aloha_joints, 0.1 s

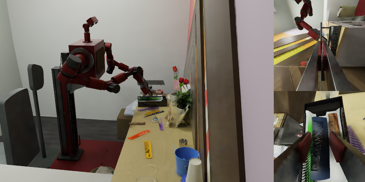R joints 147 -134 -116 -33 -16 69 47, 474 235 89, 55 22 -81, 14 -98 -17, 35. L joints -82 -43 97 -67 41 -95 28, 362 502 138, 14 -99 -1, -1 1 -100, 2. Camera 564 -1837 882, -10 93 -34, 99 10 0
[-1.427, -0.750, 1.687, -1.163, 0.711, -1.666, 0.494, 0.02, 2.574, -2.342, -2.029, -0.580, -0.274, 1.199, 0.828, 0.38]

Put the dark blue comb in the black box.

[-1.427, -0.750, 1.687, -1.163, 0.711, -1.666, 0.494, 0.00, 2.570, -2.339, -2.039, -0.563, -0.271, 1.178, 0.837, 0.24]
